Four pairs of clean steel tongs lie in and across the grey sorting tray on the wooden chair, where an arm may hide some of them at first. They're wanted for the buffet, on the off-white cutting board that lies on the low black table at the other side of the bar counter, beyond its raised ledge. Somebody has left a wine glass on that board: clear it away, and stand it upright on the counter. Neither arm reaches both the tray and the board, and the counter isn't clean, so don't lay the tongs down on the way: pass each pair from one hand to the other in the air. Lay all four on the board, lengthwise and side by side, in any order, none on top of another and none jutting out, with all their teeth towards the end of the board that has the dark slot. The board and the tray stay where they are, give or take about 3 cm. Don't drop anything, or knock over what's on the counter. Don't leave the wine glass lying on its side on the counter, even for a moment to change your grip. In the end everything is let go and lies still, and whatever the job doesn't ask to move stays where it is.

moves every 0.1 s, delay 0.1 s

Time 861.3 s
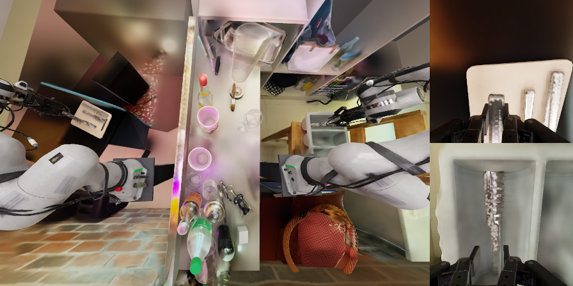C581 R713702318490599500503500400035e665539288 L254705324517598489542503591021e327572280

L495516513504502500490
L497510512504501499490
L498508511504501499490
L500509510504501499490
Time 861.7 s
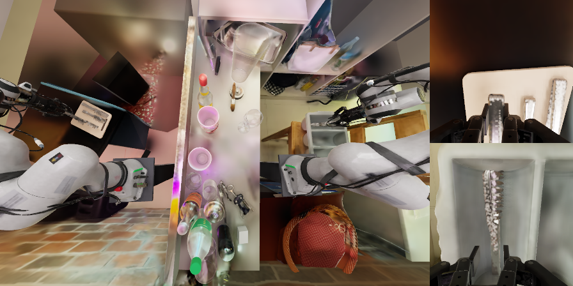C581 R713702317490599500503500400035e665539288 L252709326516598489542503591021e326577281

L502510509503501499490
L502510507503502499490
L500509506
L498505504
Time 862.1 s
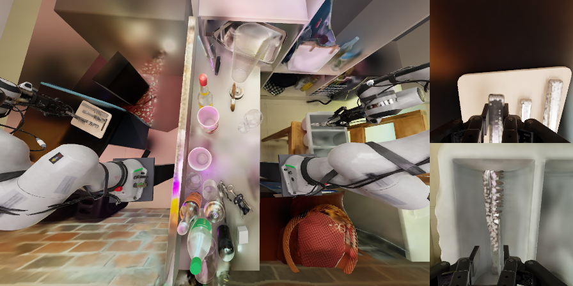C581 R713702317490599500503500400035e665539288 L253710327517598491543501591021e326578280

L498502502
L498499500
L500498500
L501498500
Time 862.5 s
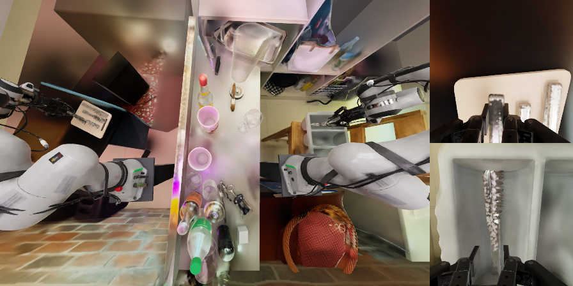C581 R713702317490599500503500400035e665539288 L252712328517598492543500590021e325580280

L501498499
L502498499
L501498499
L501498499
L501498499
L501498499
R501508500500499500500 L502506498499500499490
R502516499500498500500 L503513498499500498490
R502526499 L503521498
R502536498499498500500 L502527498
R503541499 L500526499
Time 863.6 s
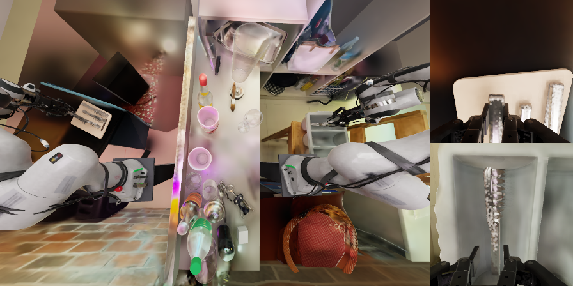C581 R712703317490599500504500400035e666540288 L253714328518598492543500590021e325581280

R505541500 L498523501
R507537503 L497518502
R508532504 L496514502
R508528505 L497509502
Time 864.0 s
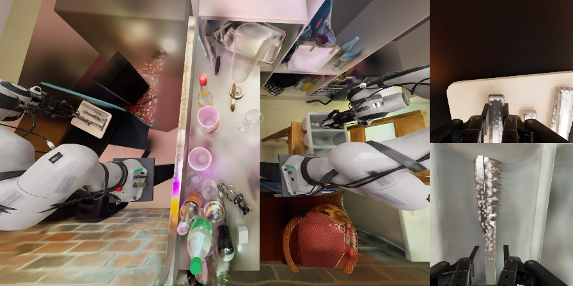C581 R711711316489599498505499400035e669545291 L253719327518598491543500590021e325586280

R507525505 L497507502
R507520505 L498505502
R507516504 L498505502
R507513504 L498505501
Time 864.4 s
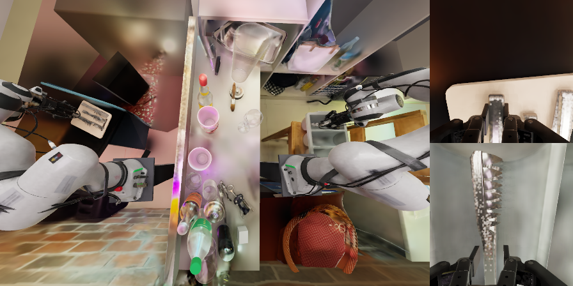C581 R711715316489599498505499400035e671549292 L253720327518598491544500590021e325587280

R507511504 L499505501
R506510503 L499505500
R504508502 L500504500
R502505501
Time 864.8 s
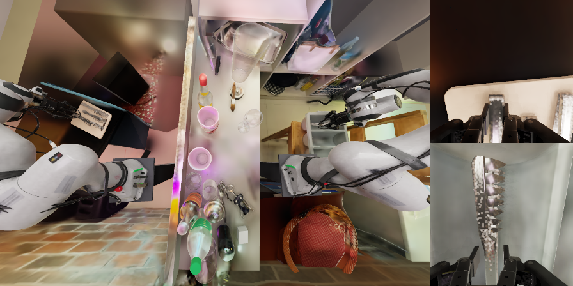C581 R712717317490599499505499400035e672551293 L252721328518598492543500590021e325588280

hold
hold
R499497500
R499497500
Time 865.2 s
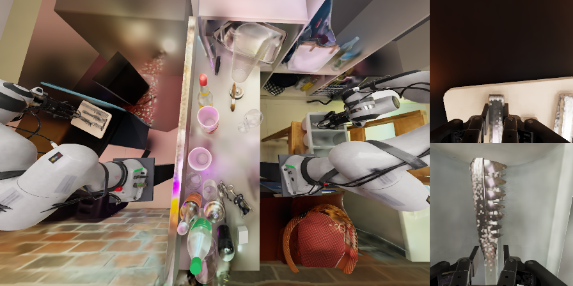C581 R713719317490599499505499400035e673552293 L252722328519598492543499590021e324590280

R499497499
R499497499
R499497499
R499497499
R499497499
R499497499
R499497499500500500465 L501499500499499500515
R499497499500500500465 L501499500499499500515
R498497499500500500465 L501499500499499500515
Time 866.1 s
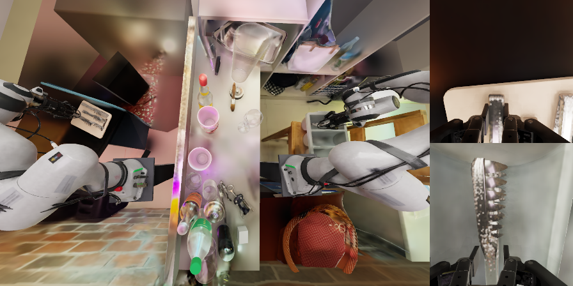C581 R713719317490599499505499400028e673552293 L252722328519598492543499590023e324590280

R498498499500500500479 L501499500499499500510
R498498499500500500480
R498498499500500500480
R499498499
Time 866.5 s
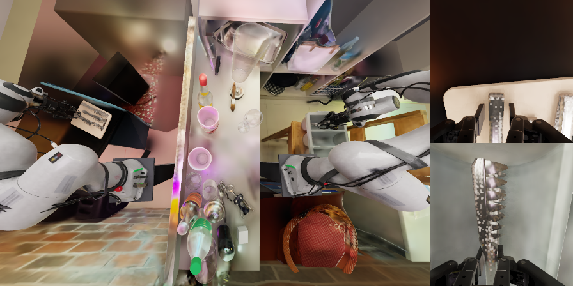C581 R713719317490599499505499400021e673552293 L253721328519598491543500590036e324590280

hold
hold
hold
hold
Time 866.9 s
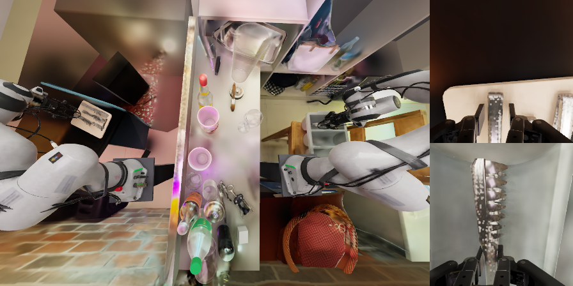C581 R713718317490599499505499400021e673551293 L253721328519598491543500591036e324589280

hold
L499500498
R500497501 L499494498
R500492501 L499489498
R500486500 L499479498
R499481500 L500470497
R499476499 L505458494
R499472498 L511449490
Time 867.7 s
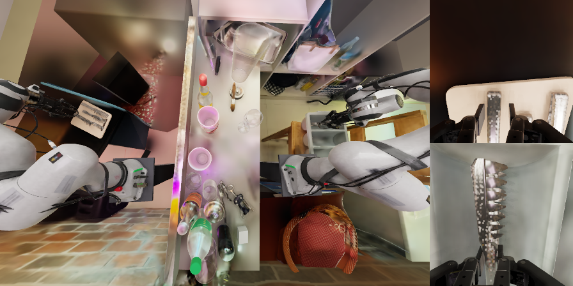C581 R713715318490600500505500400021e672549292 L251717329519598492542499591036e325586280

R498467497 L522438485
R498462496 L531430480
R498458496 L538426477
R498455496 L541425474
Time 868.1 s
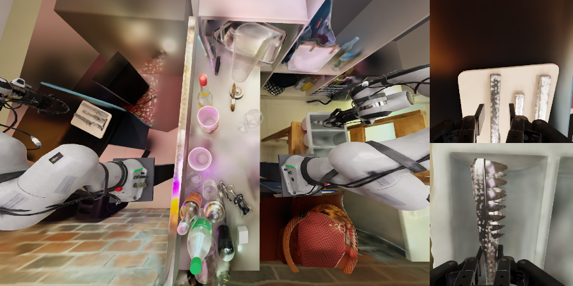C581 R713707318491600501506501400021e668543290 L254701329519598492542499591036e327572280

R498455495 L540434475
R497456495 L536443475
R498463494497501501490 L530457478
R498469494497501501490 L524469481
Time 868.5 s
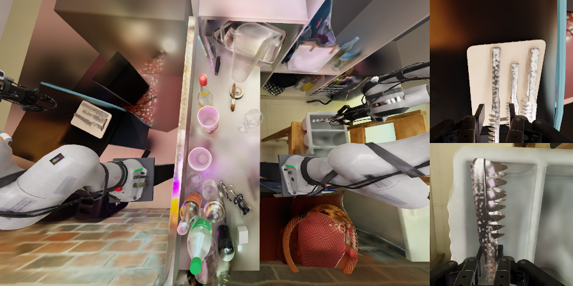C581 R713695319490600502506502400021e662534285 L262681325520598492542499591036e334552277

R499480494497501500490 L516482485
R500489494497501500490 L511492488
R501496494496501500490 L506498490
R502499495496501500490 L504500491499502502500
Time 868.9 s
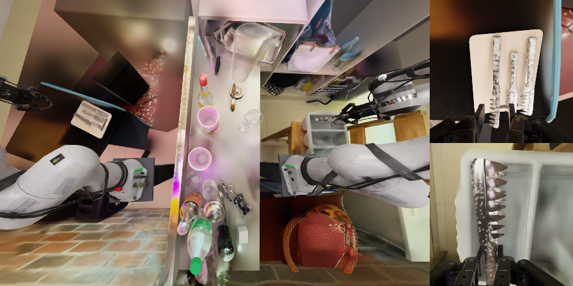C581 R712689318490599502506503400021e659530282 L266675323521598493541498591036e338544274

R503499495496501500490 L502500493499502502500
R503499496496501500490 L501499493499502502500
R503499497497501500490 L500498495499502502500
R503499500 L500498497
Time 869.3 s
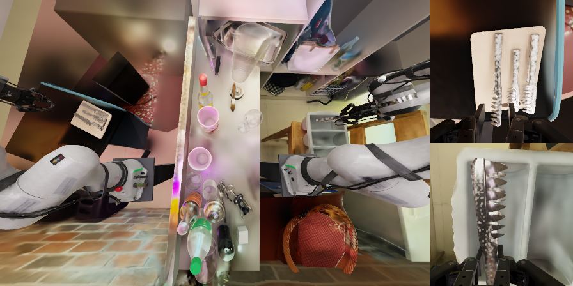C581 R712689317490600500506501400021e658529282 L267676322521597491542499591036e338544274

R502499501 L500498499
R502499502
R502499502
R502500502
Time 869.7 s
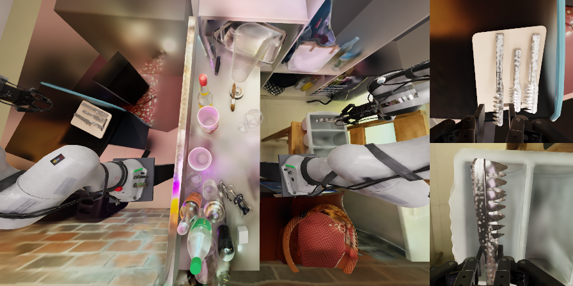C581 R712688317490600499505499400021e658529282 L267675321519598491543500590036e339543274

hold
hold
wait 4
R497495502 L505497503501500500506
R494488505 L511493506501500500506
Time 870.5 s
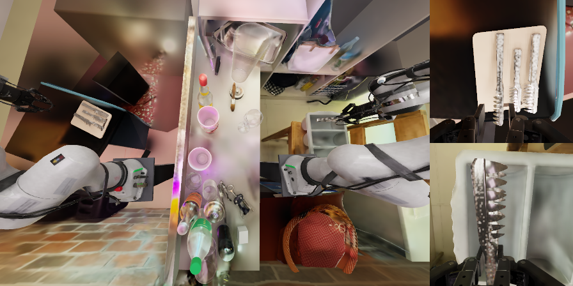C581 R713688317490600499505499400021e658529282 L267675321519598491543500590036e339542274

R487474512 L525484512501499500506
R481460517501501500490 L537475517
R471443524 L553463523500497500500
R462431526501502500490 L565454526501497500500
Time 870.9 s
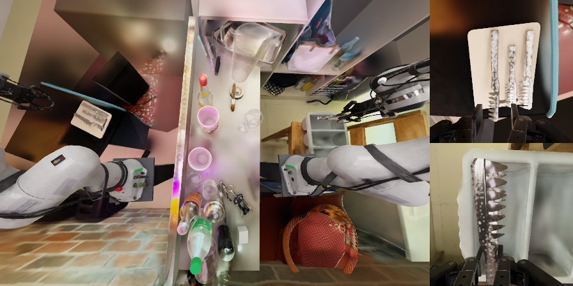C581 R711683321490599498505498400021e655527280 L272672324519598491543500590042e343539274

R452424525 L574449527501496500500
R446422524502502501490 L579446526501496500500
R441424523503502501490 L581446523500496499500
R439427521503502501490 L581446521500496499500
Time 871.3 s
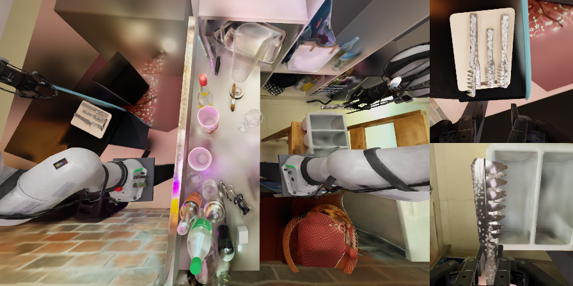C581 R699662331490599497503497400021e644517269 L291659335518598492541500591042e354529271

R438431520503502500490 L580447519499496499500
R436433521502502500490 L579448518499496499500
R433436522502502500490 L578449517499497499500
R432438522 L577449516499497499500
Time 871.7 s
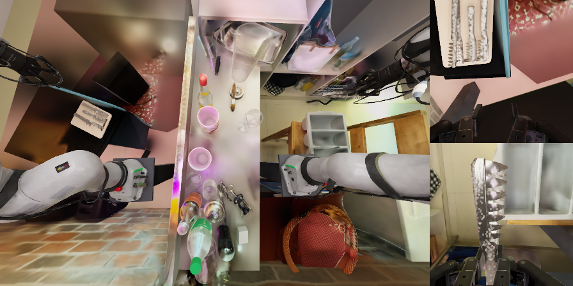C581 R682642338490599498500498400021e637511253 L315644343518598493538499592042e366520265

R431440521502502500490 L577450515499496500500
R431441521 L577450515499496500500
R430442520502502500490 L578450514499496500500
R429444518 L579450514499496499500
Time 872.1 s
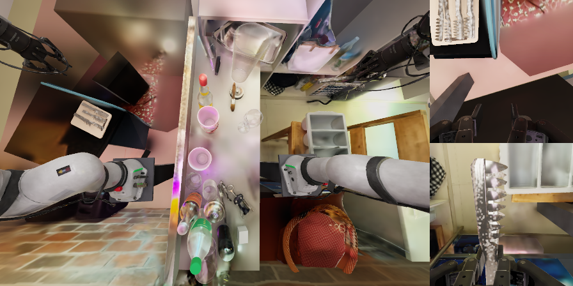C581 R661624344489599498497498400021e632509242 L337630350518598494536500593042e376514257

R427446515502502500490 L579450512499496499500
R424449512 L580451512500496499500
R420452507502502500490 L581452511500496499500
R417455504502502501490 L582452511500496498500
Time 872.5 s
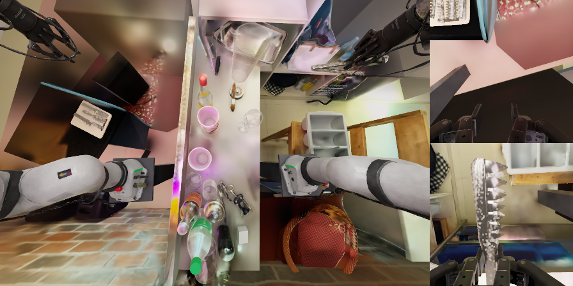C581 R640609348491600499495498400021e629509234 L360617355516598494534500594042e383511251

R413460498502502502490 L584452509500495497500
R410463493501502503490 L584452509500495497500
R408468488501503504490 L585453508499495497500
R407472484501503504490 L587454508499496497500
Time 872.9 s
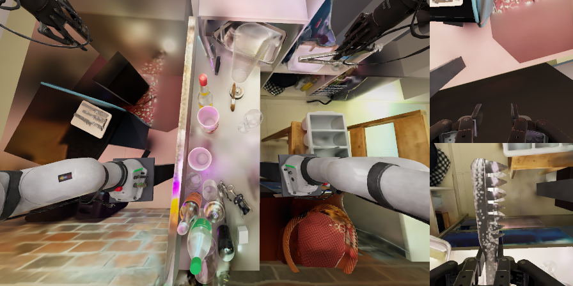C581 R617598347493600499492499400021e626509229 L384605357515599495531500595042e388510245

R407477479501502504490 L589457506499496496500
R407481475501502504490 L590459505499496496500
R410487471501502504490 L590463502499496496500
R414492468501502504490 L591466500498496496500
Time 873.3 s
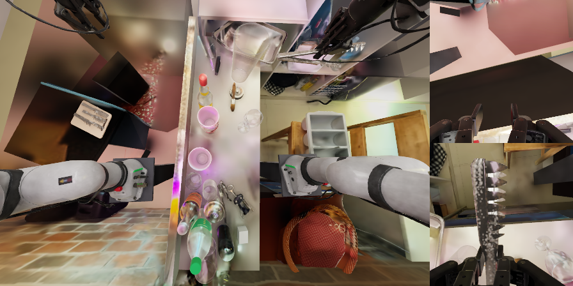C581 R591592341493600500489499401021e624510224 L410594359515599496528499596042e392510243

R426499468501502504490 L592469497498496496500
R436504469500502504490 L593473496498496497500
R452506475500501505490 L594479494497496496500
R464507480501501505490 L595484493497496496500
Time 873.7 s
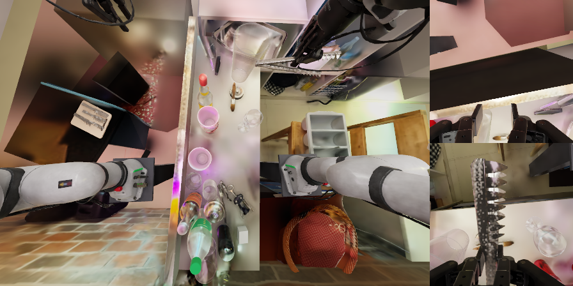C581 R571592332494600500486499401021e623510221 L436586357515599498525498597042e395510243

R477505489501501505490 L595490493497497496500
R484502494502500505490 L595493493497497497500
R488500497502500505490 L595496492498497497500
R488499498502500505490 L594498492498496498500
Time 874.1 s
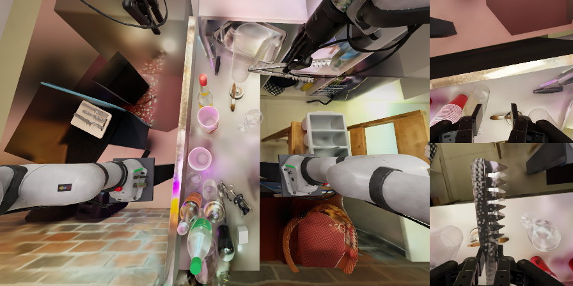C581 R566594328494600500486499401021e622510220 L463584351517599498522499598042e398511245

R488499497502500505490 L594499490498496498500
R488499497501500505490 L593500488498497498500
R491500497501499504490 L593501486498497498500
R495500498 L593502484498497498500
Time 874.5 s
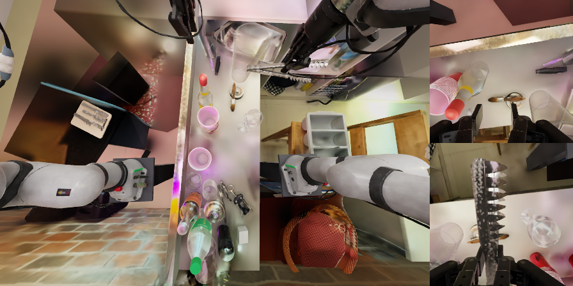C581 R564593328491600500485499401021e622511220 L489585345516599498519499598042e403513252

R498500499 L591503483498497497500
L589504482498497497500
L578504484498497497500
L569503486497497497500
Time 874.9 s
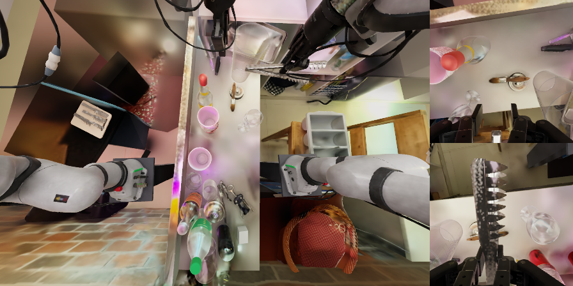C581 R563593327490599501485500401021e622511219 L514587336516599499518498598042e410517260

L553501492497497497500
L541499497497497497500
L525497503498497498500
L515496505498498498500
